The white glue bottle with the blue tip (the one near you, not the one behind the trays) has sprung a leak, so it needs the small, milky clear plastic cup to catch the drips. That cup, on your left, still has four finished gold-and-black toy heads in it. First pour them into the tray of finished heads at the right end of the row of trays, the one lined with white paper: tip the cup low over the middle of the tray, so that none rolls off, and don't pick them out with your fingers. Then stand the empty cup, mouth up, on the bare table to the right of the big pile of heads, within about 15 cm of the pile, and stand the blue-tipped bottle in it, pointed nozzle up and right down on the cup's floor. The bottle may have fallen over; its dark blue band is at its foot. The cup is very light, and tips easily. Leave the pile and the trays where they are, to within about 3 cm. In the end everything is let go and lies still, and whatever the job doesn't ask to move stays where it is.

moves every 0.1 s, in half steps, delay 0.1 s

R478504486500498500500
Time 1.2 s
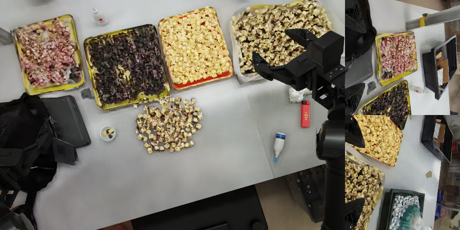C584 R547677313457557570585498553093e572641183 L389683266500558581600499500093e437642145

R454510472502496502500
R414520448501492504493
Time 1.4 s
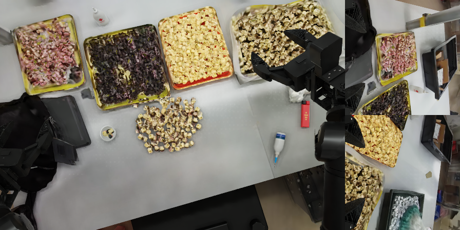C584 R544677312456556571584498554093e571641182 L389683266500558581600499500093e437642145

R392528432501490504493e510492445
R377528424501486504490e520488445
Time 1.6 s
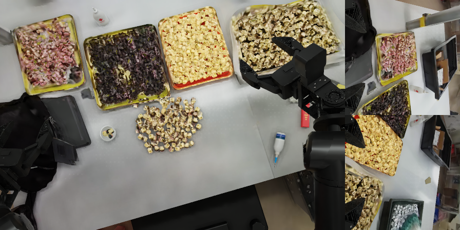C584 R536679307454554570583499555090e570640178 L389683266500558581600499500093e437642145

R380534418500484502492
R376530419501486504491
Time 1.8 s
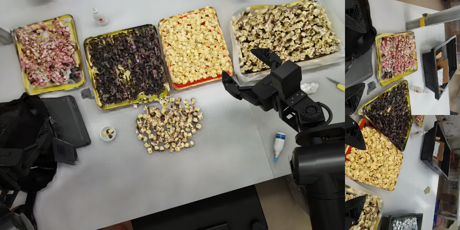C584 R524682300451553569581499559084e571639172 L389683266500558581600499500093e437642145

R376530419501488504494e504490464
R378530420501488504493e514490476
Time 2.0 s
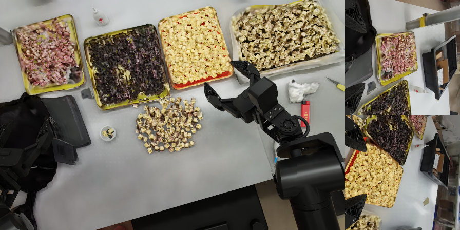C584 R509685291447551567578499562079e570639168 L389683266500558581600499500093e437642145

R378532418501486504500
R376532418501486504500
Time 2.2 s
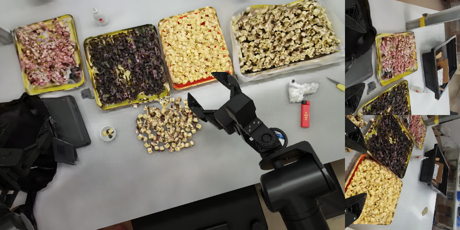C584 R500686286444550566576499565076e570638166 L389683266500558581600499500093e437642145

R378530420499488504500e496500497
R376528419501488504500e502502511
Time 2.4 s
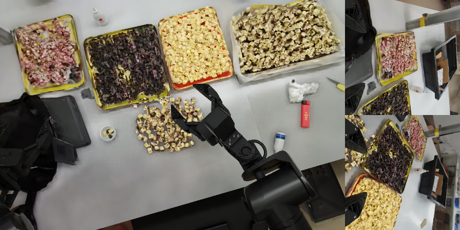C584 R488689279441549564573500568074e569638164 L389683266500558581600499500093e437642145

R376528421503486505500
R376528419501486504500
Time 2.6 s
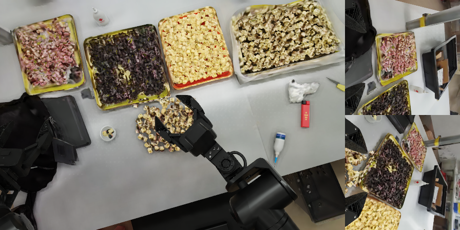C584 R477692271438547563571500571074e569638165 L389683266500558581600499500093e437642145

R377528424501488504500e472510520
R377524426503488505500e474512532
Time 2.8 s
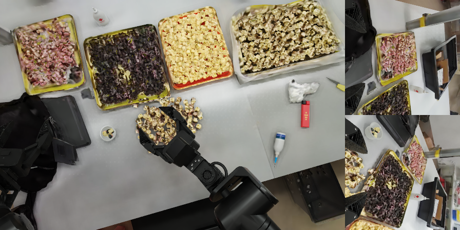C584 R465695264435546560568500573074e565639165 L389683266500558581600499500093e437642145

R379526424504486503500
R403520438502488502500
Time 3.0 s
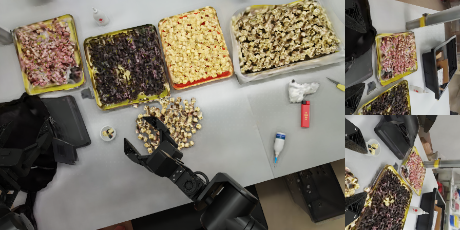C584 R453697257432544559565500576074e562640168 L389683266500558581600499500093e437642145

R427514455502492502500
R465508480e495506528
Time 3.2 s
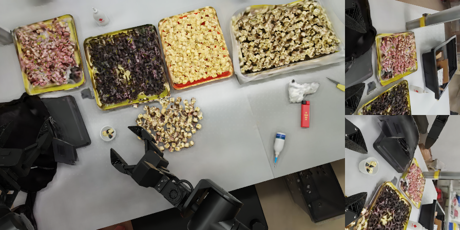C584 R444699251429543556562500578074e558640169 L389683266500558581600499500093e437642145

R486502489e508504524
hold
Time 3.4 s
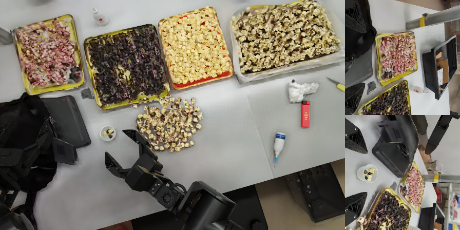C584 R441700249429542556562500578074e557641171 L389683266500558581600499500093e437642145

hold
hold
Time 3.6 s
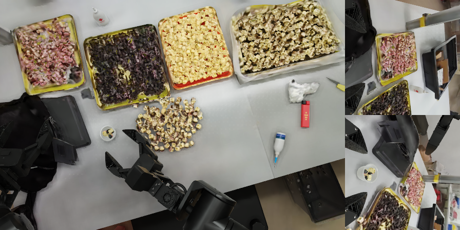C584 R441700249429542556562500579074e558641172 L389683266500558581600499500093e437642145

hold
R490512510500500500494
R478524521500500500494
R469532529500500500493e472508558
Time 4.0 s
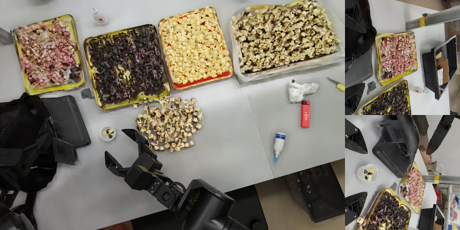C584 R440701250429542556561500579072e557641174 L389683266500558581600499500093e437642145

R464536534e468506569
R464534530
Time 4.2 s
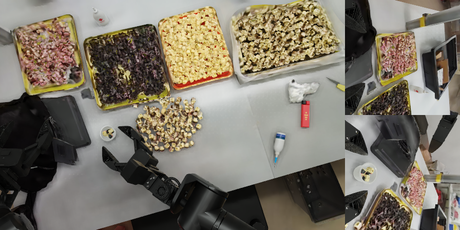C584 R436706254429542556562500579067e553642180 L389683266500558581600499500093e437642145

R467528525
R480516513500500500467
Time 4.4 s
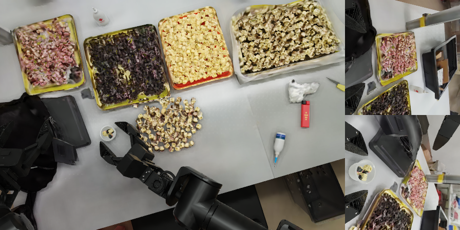C584 R433708256429542556562500579067e550642185 L389683266500558581600499500093e437642145

R493506505502498500467
R496500497500498500474e513500533
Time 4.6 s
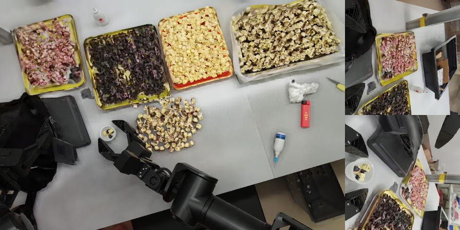C584 R431709257428542556562500579044e549642189 L389683266500558581600499500093e437642145

R498500498500500500490e516500537
R498500500502498498493
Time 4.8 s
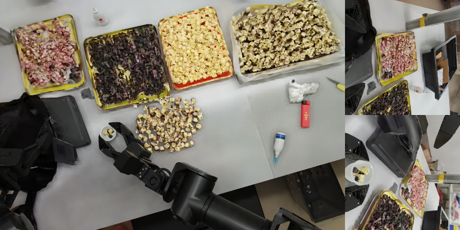C584 R432709257429542556562501578042e549642190 L389683266500558581600499500093e437642145

R499500496500498500493
R507478505498500500493
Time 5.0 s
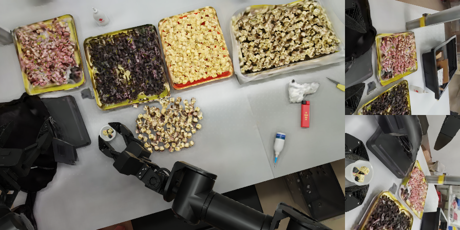C584 R431709257428542555561500579042e551642192 L389683266500558581600499500093e437642145

R512456512e541498532
R511440516e544498538
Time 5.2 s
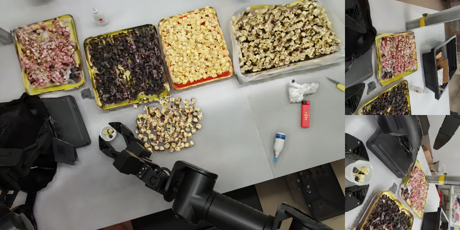C584 R432707258429543555562501579042e552642193 L389683266500558581600499500093e437642145

R508440512
R501462504
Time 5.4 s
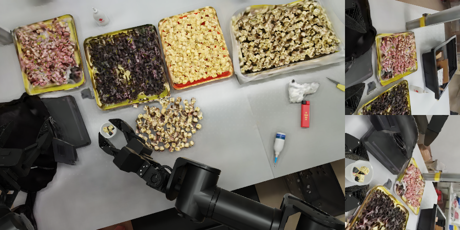C584 R434701259429543556562500579042e556642195 L389683266500558581600499500093e437642145

R500486500
hold
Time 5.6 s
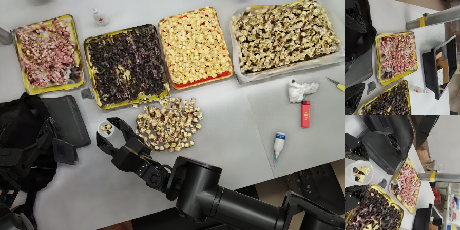C584 R433698260428542555561500579042e558642196 L389683266500558581600499500093e437642145

hold
hold
hold
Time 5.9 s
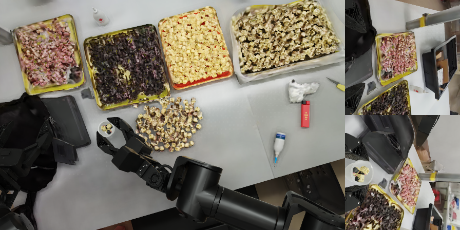C584 R434698260428542555561500579042e558642196 L389683266500558581600499500093e437642145

hold
hold
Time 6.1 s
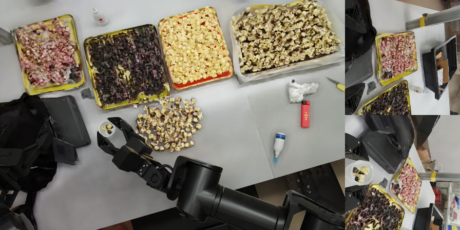C584 R434698260428543555561500579042e558642197 L389683266500558581600499500093e437642145

hold
hold
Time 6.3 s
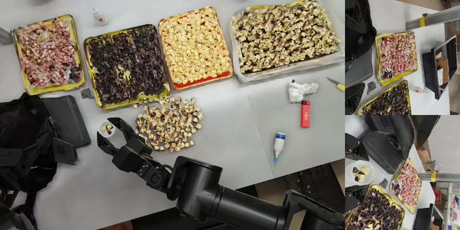C584 R434698260428543555561500579042e558641197 L389683266500558581600499500093e437642145

hold
R520492512500504500490
R543484524
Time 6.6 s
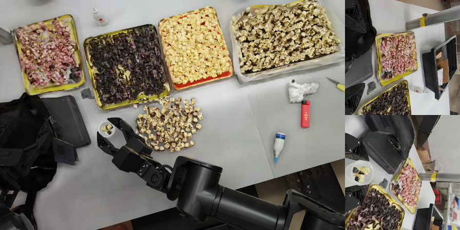C584 R434697260428542556561500579042e559641197 L389683266500558581600499500093e437642145

R582478543500510500490
R606472557500512500490
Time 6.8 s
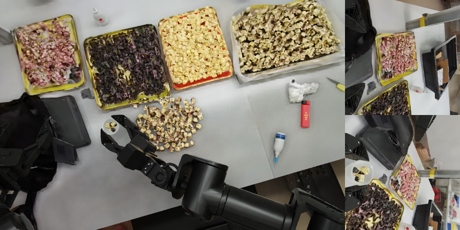C584 R442695264430542558564501577042e566641197 L389683266500558581600499500093e437642145

R619472563500514498490
R621472566502514498490
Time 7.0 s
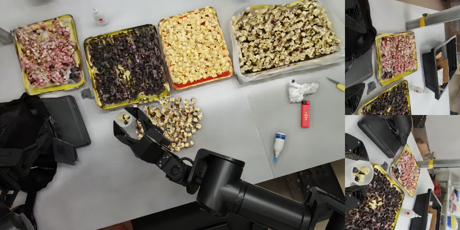C584 R450693268432542560566500575042e572640197 L389683266500558581600499500093e437642145

R621478564502514498490
R623484562500514498490
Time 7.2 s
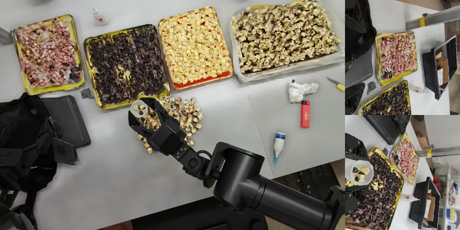C584 R462690275435542563570500572042e580637197 L389683266500558581600499500093e437642145

R623488564500514498490
R622492566503514496490
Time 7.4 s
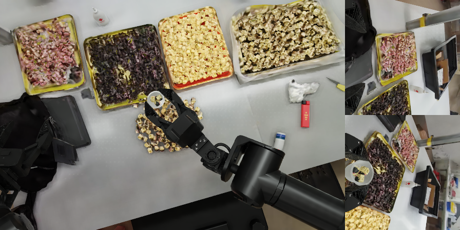C584 R474688281438542566573499568042e587635197 L389683266500558581600499500093e437642145

R623496564503514496490
R623498562503514496490e546474484
